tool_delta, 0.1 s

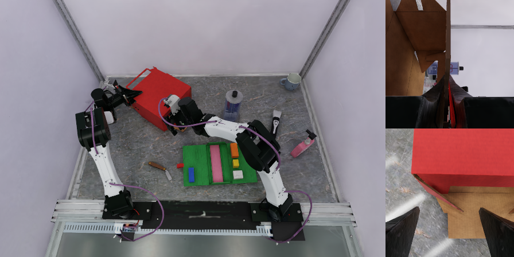R -120 882 547, -67 54 51, 60 0 80, 86. L -293 845 694, 76 1 65, 1 -100 1, 3. Camera 970, -3 87 50, 100 4 0

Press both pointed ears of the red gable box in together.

R478507498492494506500 L502500501500501500497
